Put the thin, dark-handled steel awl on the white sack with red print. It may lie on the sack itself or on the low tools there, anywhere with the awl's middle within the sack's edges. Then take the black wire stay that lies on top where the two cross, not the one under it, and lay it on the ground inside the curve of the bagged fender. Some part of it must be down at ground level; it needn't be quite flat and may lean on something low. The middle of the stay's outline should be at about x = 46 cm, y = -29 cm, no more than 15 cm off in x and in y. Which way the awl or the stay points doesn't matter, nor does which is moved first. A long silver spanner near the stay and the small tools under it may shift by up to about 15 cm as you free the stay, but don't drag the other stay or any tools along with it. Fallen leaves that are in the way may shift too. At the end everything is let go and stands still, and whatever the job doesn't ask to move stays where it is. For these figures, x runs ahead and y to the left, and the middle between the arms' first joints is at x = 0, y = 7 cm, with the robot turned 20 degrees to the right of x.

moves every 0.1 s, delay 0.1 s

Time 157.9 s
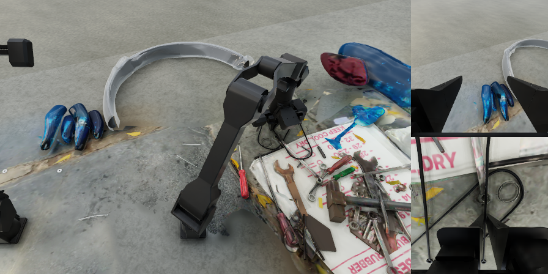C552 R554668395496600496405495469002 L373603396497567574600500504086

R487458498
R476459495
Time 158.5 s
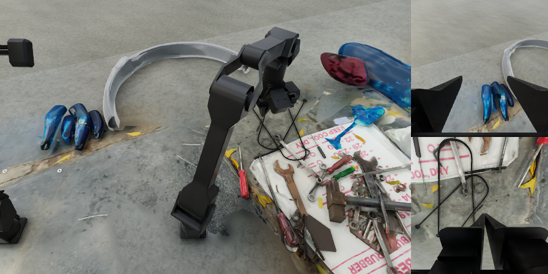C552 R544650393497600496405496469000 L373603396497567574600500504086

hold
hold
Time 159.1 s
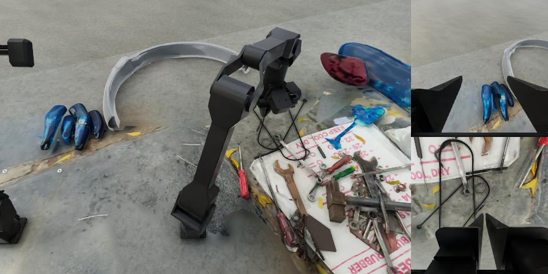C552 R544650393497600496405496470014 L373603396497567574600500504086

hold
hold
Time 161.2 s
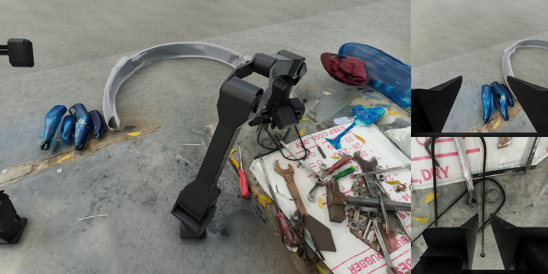C552 R551665392497600496405496470021 L373603396497567574600500504086

R500505500
R500506500
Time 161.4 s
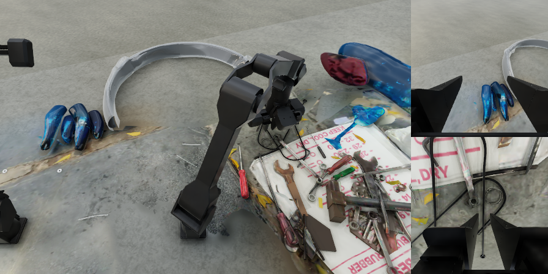C552 R551666392497600496405496470021 L373603396497567574600500504086

R499506500
R499505500
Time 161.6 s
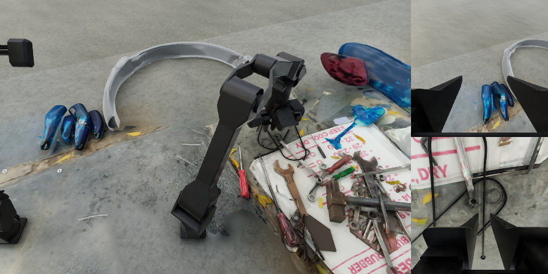C552 R551667392497600496405496470021 L373603396497567574600500504086

R500505499
R500506499
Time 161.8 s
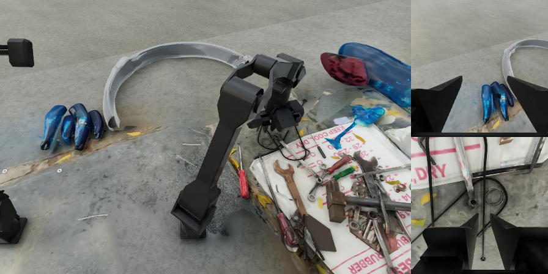C552 R551668392497600496405496470021 L373603396497567574600500504086

R500506500
R500505500
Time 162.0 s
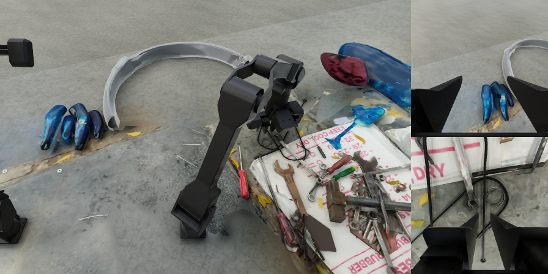C552 R551668392497600496405496470021 L373603396497567574600500504086

R500505499
R500506499
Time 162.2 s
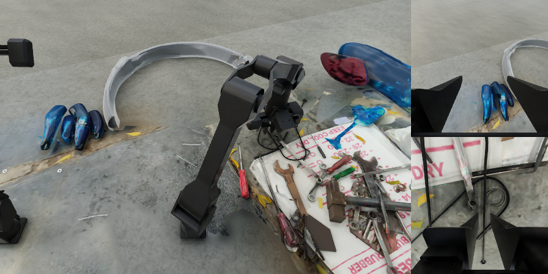C552 R551669392497600496405496470021 L373603396497567574600500504086

R499506500
R499506500
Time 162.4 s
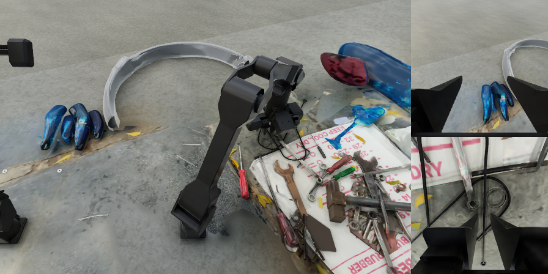C552 R551670392497600496405496470021 L373603396497567574600500504086

R500506499
R500500500
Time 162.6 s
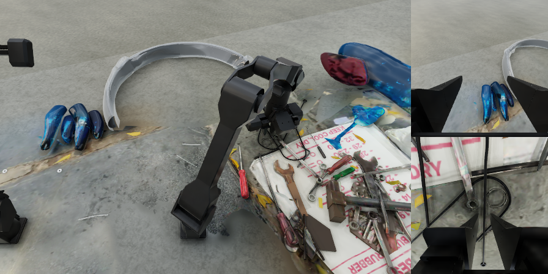C552 R551670392497600497405496470021 L373603396497567574600500504086

R500500500
R500502500
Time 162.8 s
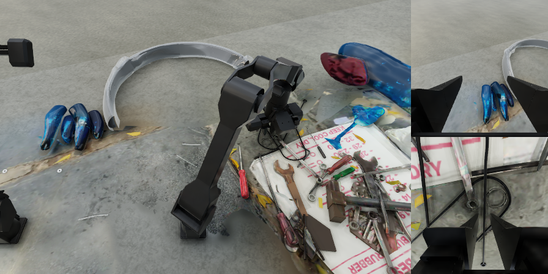C552 R551670392497600496405496470021 L373603396497567574600500504086

hold
R500501500500500500479
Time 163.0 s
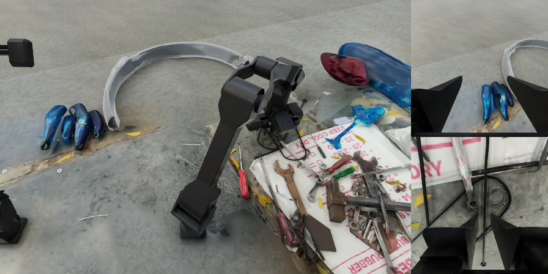C552 R551670392497600496405496470021 L373603396497567574600500504086

R500501500500500500479
R500501500500500500493
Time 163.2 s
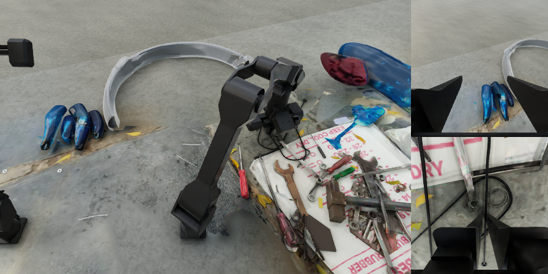C552 R551670392498600497405497470005 L373603396497567574600500504086

R500496500
hold
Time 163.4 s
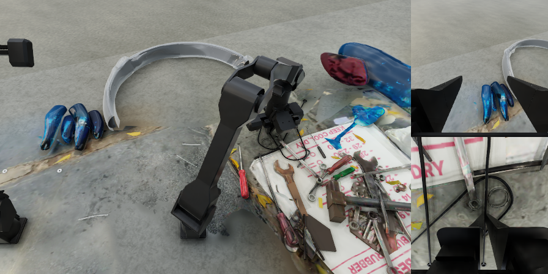C552 R551670392498600497405497470002 L373603396497567574600500504086

hold
hold
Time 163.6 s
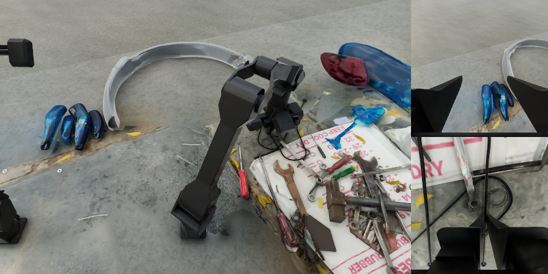C552 R551670392497600497405496470002 L373603396497567574600500504086

R500490500
R500480500
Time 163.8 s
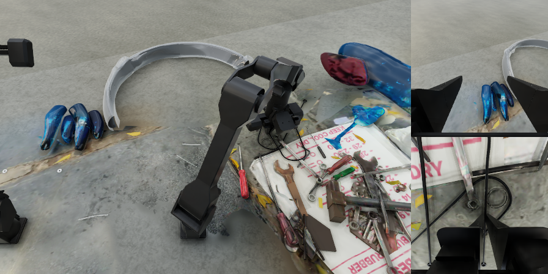C552 R551670392497600497405496470002 L373603396497567574600500504086

R493466499
R485460497
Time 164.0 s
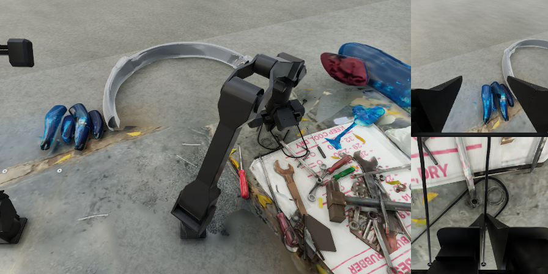C552 R551665392497600497405496470002 L373603396497567574600500504086

R474462495
R467466495
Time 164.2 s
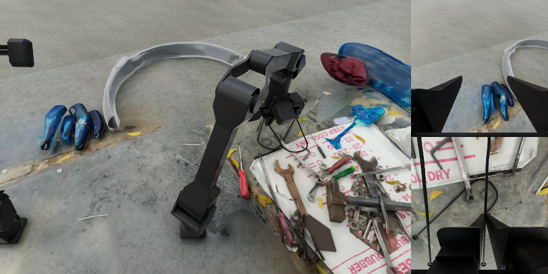C552 R547657391497600496405496470002 L373603396497567574600500504086

R478481496
R493494498
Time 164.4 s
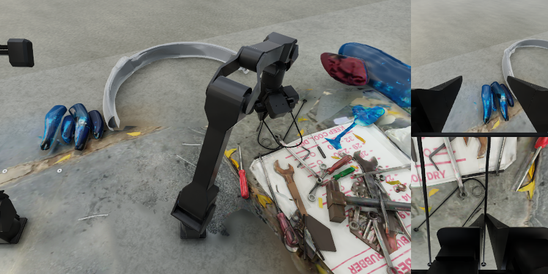C552 R541651390497600497405496470002 L373603396497567574600500504086

hold
hold
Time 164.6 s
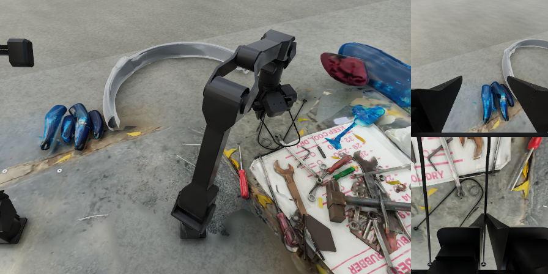C552 R540650390497600497405496470002 L373603396497567574600500504086

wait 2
R495501507500495500498
R483502524500484500498
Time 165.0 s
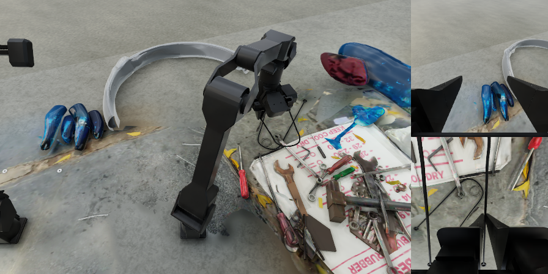C552 R540650390497600497405496470002 L373603396497567574600500504086

R466503545500470500498
R445506560500457500498
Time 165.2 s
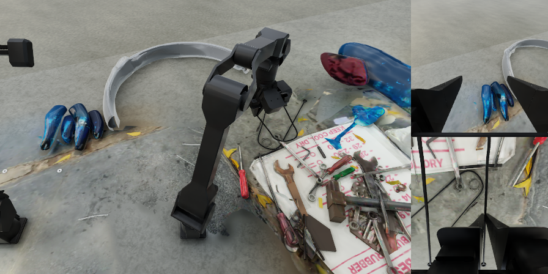C552 R536651396497600496410496457002 L373603396497567574600500504086

R427511565500449500498
R412514561500446500498
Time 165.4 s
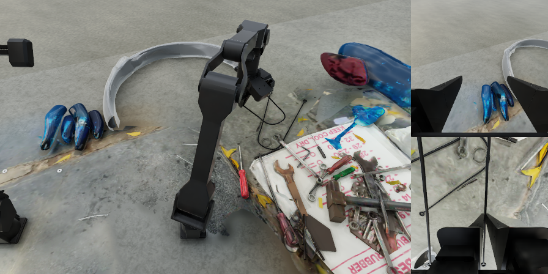C552 R520653412499600495435495424002 L373603396497567574600500504086

R406516550500447500498
R410516536500453500498
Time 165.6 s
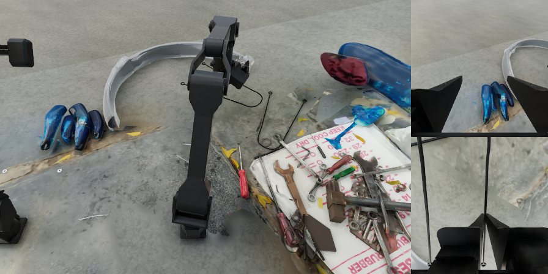C552 R505656420499600495459496409002 L373603396497567574600500504086

R425514522500463500498
R453509511500477500498
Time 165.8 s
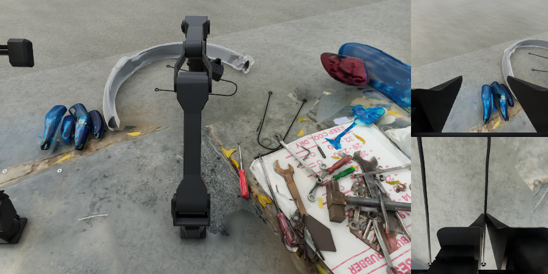C552 R484660427500600495496495400002 L373603396497567574600500504086

R482504504500491500498
hold
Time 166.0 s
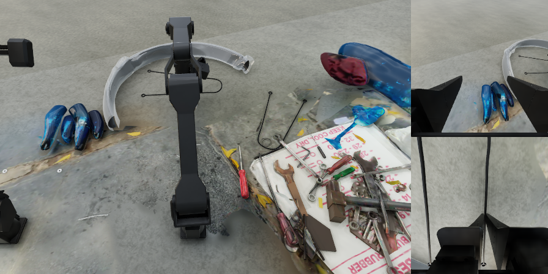C552 R479661427501600494504494400002 L373603396497567574600500504086

hold
hold
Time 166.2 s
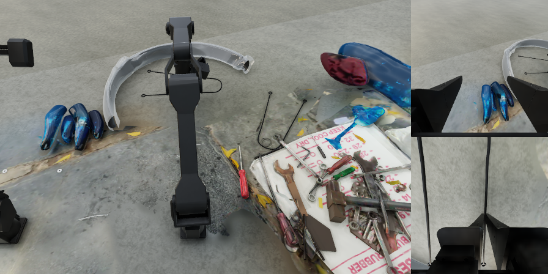C552 R480661428501600495504494400002 L373603396497567574600500504086

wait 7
R499501500
R499503500
R500505499
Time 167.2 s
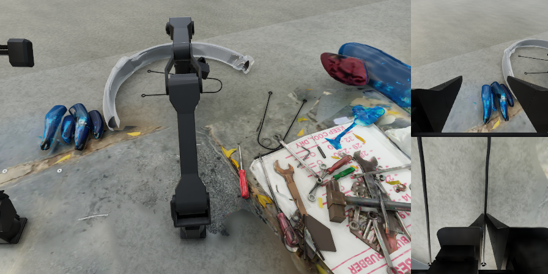C552 R480662428501600494504494400002 L373603396497567574600500504086

R501505500
R500503500
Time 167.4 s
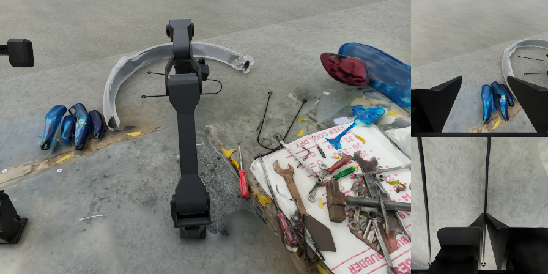C552 R480663427501600494504494400002 L373603396497567574600500504086

R500503500
R500504500
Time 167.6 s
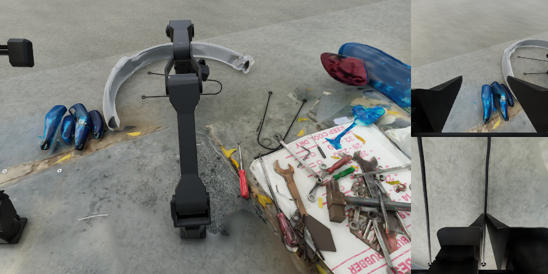C552 R480664427501600494504494400002 L373603396497567574600500504086

R500504501
R500504500
